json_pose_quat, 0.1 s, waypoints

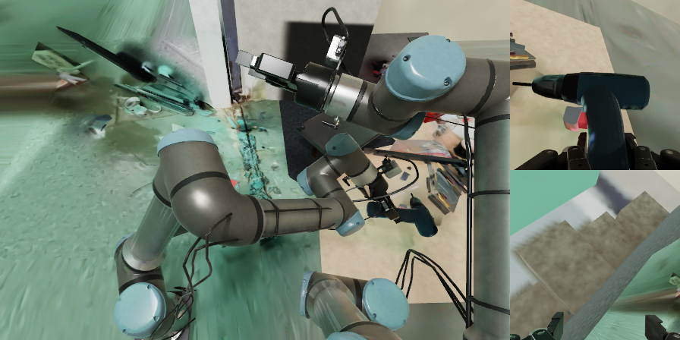R 353 27 663, 41 91 10, 66 -22 -72, 87. L 250 -421 197, -39 -65 -66, -91 14 40, 42. Camera -103 12 963, 57 0 -82, -2 -100 -1
{"right": {"position": [0.353, 0.027, 0.663], "rotation": [0.615, -0.661, -0.114, -0.415], "gripper": 0.087}, "left": {"position": [0.250, -0.421, 0.197], "rotation": [0.403, 0.650, -0.638, 0.095], "gripper": 0.042}}

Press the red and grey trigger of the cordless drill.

{"right": {"rotation": [0.614, -0.663, -0.111, -0.414]}, "left": {"position": [0.253, -0.421, 0.168], "rotation": [0.404, 0.634, -0.653, 0.090], "gripper": 0.001}}
